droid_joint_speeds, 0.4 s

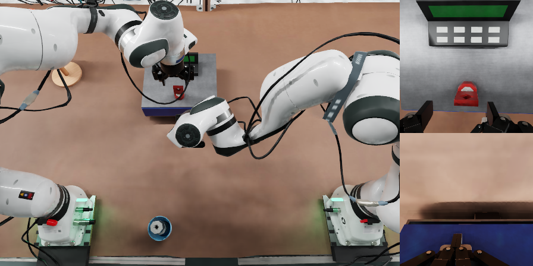R joints 43 37 27 -107 -72 130 -61, 345 59 77, 55 -1 -83, 0 100 -1, 0. L joints -10 15 -37 -118 14 129 -55, 417 119 195, 3 1 -100, 0 -100 -1, 77. Camera -99 22 1033, 36 1 -93, 0 -100 -1

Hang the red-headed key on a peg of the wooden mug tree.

[0.00, 0.00, 0.00, 0.00, 0.00, 0.00, 0.00, 1.00, -0.01, 0.05, 0.02, -0.04, 0.04, 0.08, -0.03, 0.12]
